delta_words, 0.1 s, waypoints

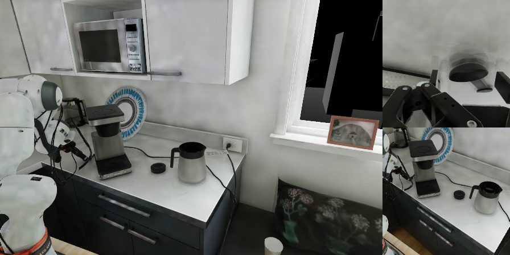R -662 624 1156, 40 82 41, -72 1 69, 75. Camera 649, -1 35 94, 100 2 0

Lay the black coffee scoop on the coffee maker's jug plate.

R right 4 down 10 away 7 tipaway 1 close 1
